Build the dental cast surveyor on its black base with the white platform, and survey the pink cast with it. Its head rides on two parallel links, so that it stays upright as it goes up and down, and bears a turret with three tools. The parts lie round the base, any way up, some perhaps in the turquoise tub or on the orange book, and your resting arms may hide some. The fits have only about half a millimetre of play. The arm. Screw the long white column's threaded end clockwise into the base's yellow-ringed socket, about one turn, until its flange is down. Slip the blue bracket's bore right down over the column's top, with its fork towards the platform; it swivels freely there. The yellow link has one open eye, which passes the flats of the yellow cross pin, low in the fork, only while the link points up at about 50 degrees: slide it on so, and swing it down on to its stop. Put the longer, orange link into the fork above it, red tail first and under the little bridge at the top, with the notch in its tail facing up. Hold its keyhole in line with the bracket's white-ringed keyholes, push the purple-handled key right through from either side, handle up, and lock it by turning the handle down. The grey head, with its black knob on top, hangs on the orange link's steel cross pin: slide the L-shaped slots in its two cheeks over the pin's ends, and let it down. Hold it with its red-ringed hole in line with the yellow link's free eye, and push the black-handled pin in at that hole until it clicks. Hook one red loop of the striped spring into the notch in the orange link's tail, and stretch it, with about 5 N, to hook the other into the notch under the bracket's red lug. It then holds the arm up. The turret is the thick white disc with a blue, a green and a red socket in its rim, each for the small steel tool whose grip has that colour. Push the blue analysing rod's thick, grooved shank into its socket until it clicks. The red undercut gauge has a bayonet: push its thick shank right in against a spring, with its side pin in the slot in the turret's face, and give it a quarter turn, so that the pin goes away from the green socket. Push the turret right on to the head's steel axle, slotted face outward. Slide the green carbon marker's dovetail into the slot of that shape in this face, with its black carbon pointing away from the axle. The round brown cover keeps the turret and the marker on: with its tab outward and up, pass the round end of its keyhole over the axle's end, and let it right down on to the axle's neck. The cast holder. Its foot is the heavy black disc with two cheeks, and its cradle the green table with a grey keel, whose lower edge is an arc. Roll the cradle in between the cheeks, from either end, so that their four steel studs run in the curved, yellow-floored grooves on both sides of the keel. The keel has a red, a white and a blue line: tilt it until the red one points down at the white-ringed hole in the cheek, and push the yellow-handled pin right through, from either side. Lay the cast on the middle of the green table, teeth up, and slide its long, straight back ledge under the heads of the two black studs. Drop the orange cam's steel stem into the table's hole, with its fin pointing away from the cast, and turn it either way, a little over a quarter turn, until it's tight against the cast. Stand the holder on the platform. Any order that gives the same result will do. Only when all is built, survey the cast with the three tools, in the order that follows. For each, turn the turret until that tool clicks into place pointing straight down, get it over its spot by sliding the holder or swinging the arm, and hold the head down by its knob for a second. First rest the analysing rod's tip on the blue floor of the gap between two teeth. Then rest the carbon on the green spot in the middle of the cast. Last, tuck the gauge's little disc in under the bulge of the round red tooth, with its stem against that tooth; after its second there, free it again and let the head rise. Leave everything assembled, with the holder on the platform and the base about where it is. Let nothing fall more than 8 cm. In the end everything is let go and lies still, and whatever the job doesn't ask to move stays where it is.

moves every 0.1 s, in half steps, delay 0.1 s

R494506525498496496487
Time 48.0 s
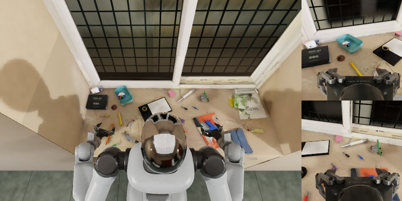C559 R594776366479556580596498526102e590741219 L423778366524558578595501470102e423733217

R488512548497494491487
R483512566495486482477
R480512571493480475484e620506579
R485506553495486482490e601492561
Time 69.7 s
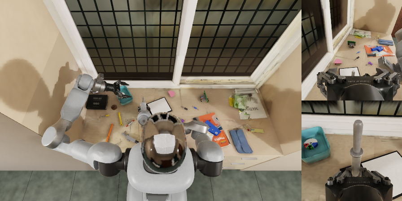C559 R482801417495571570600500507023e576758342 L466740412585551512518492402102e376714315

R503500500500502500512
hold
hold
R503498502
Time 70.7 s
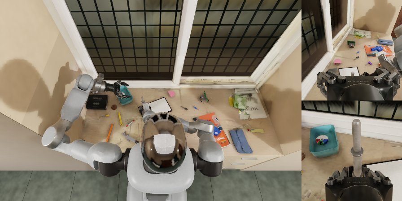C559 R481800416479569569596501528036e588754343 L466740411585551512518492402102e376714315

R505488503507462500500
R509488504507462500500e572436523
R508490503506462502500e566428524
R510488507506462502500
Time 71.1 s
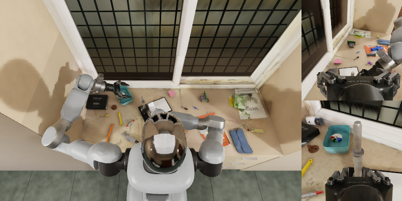C559 R479798415458566562584502554036e601744346 L466740411585551512518492402102e376714315

R510490507506462502500
R511492508506464502500
R513494509506464502500
R511494508506464502500e526444516
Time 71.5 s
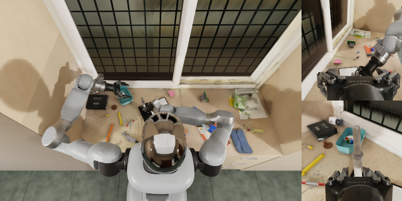C559 R479796413439562550564502577036e611733349 L466740411585551512518492402102e376714315

R512494511504464501500e520448517
R510494510503464502500
R512494511505466503500
R514496512503464502500
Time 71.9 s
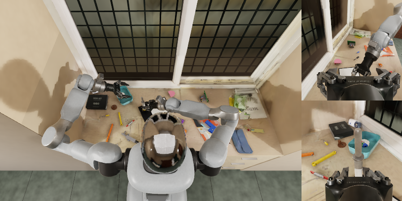C559 R479794412425558532540501592036e614724352 L466740411585551512518492402102e376714315

R512496511503464502500
R507492515504464505500
R504494508502464504500
R506496512502466504500
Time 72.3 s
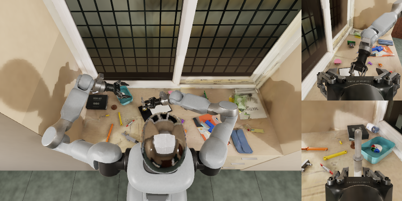C559 R480792410417555510513501599036e611720356 L466740411585551512518492402102e376714315

R505494511502464504500e457506523
R506496509500464503500e446510525
R502492511501466506500
R502494511501464506500
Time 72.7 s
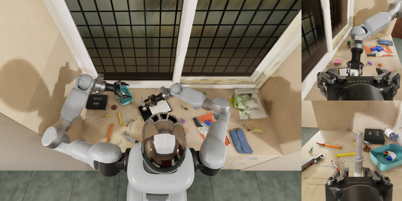C559 R481791409415552489488501599036e603720360 L466740411585551512518492402102e376714315

R504494512499464504500
R501496516499482502495
R502500518501500498495
R505500506501502498491
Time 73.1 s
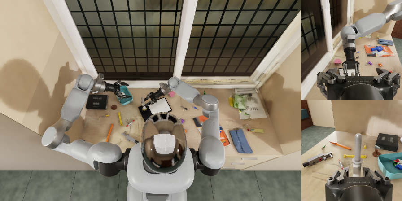C559 R481790409418549469465501594034e588721366 L466740411585551512518492402102e376714315

R505500503502500501491
R505500503500500500491
R503502502500500500491
R502500501500500500491
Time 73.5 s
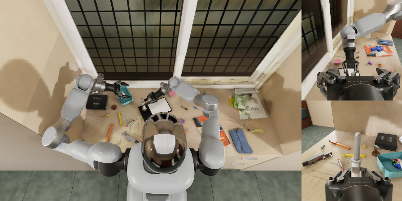C559 R482790410418549470466500594023e588721366 L466740411585551512518492402102e376714315

R500498500500500500491
R500498500500500500491
R500498500500500500495
R500498500500500500495
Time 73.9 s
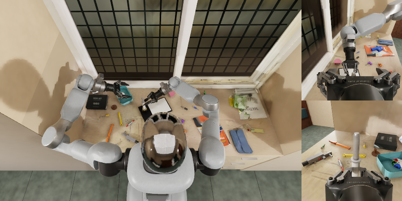C559 R482790410418549470466500594020e589721366 L466740411585551512518492402102e376714315

R500500503500516500495
R499500504500532500506
R502500501500536500500
R502498497500536500500
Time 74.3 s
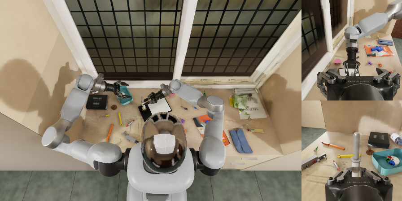C559 R481790411415549482480500598020e596721363 L466740411585551512518492402102e376714315

R503498500500536500500e568522455
R503498500500536500500e559528454
R503498500500536500500
R503498500500536500500
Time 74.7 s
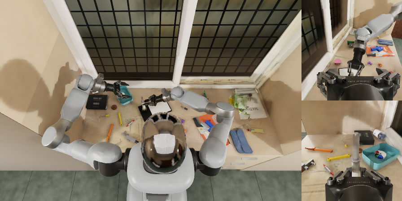C559 R480790412413550505506500600020e609725355 L466740411585551512518492402102e376714315

R503498500500536500500
R503498500500538500500
R503498500502538501500
R503498500502536501500
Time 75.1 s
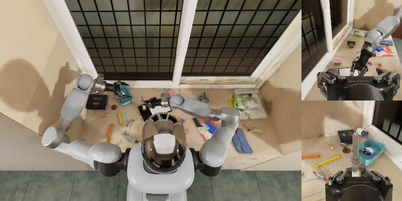C559 R480790414418550528533500594020e615729348 L466740411585551512518492402102e376714315

R503498500499536502500e506546463
R503498500499536502500e498550464
R504498501499536502500
R500498500500536500500
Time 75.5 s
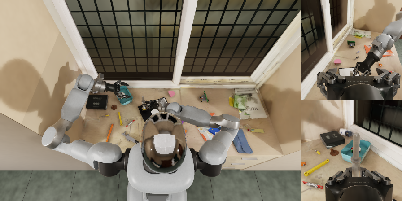C559 R480790415428549549557500582020e616737341 L466740411585551512518492402102e376714315

R500498500500536500500
R500498500500536500500
R502498501500536500500
R502498501500536500500
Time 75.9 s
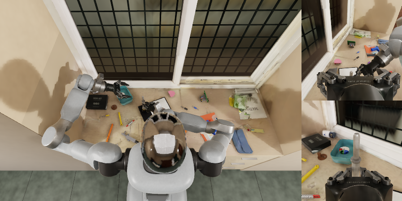C559 R481790416444550566577500564020e610747337 L466740411585551512518492402102e376714315

R502498501502536501500
R502498501502536501500
R502500501500536500500
R502500501500538500500
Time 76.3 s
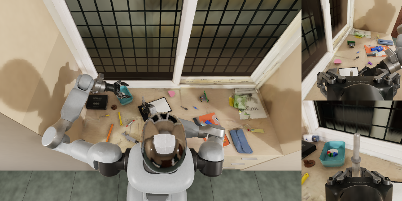C559 R481790417464549579591500542020e600756334 L466740411585551512518492402102e376714315

R500500503500522500500
R499500502499506502500
R504498505
R503498502
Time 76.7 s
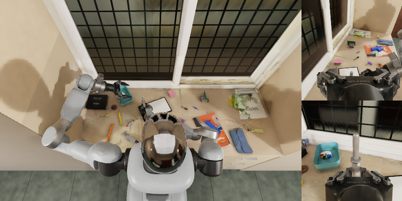C559 R481790418474550583595500530020e591761333 L466740411585551512518492402102e376714315

hold
hold
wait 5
R502498501501500498517
R502500501501500498517
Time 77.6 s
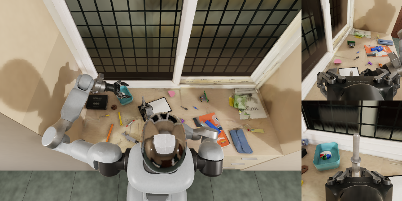C559 R481790418474550583595500530022e592761333 L466740411585551512518492402102e376714315

R500502500500500500513
hold
hold
hold
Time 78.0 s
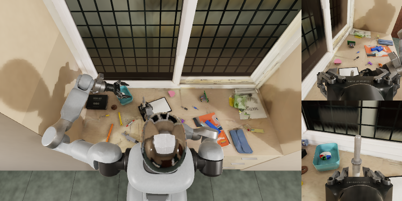C559 R482790418474549583595500530036e593760333 L466740411585551512518492402102e376714315

hold
R498502499500484500500
R497502498500468500500
R508498503501464498500
R503496502501464498500
R503498502501464498500
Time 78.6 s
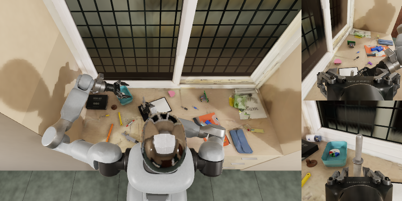C559 R480790417456549575587501550036e603754335 L466740411585551512518492402102e376714315

R503498502501462498500
R508500506501464498500
R508500506501464498500
R507502505501464498500
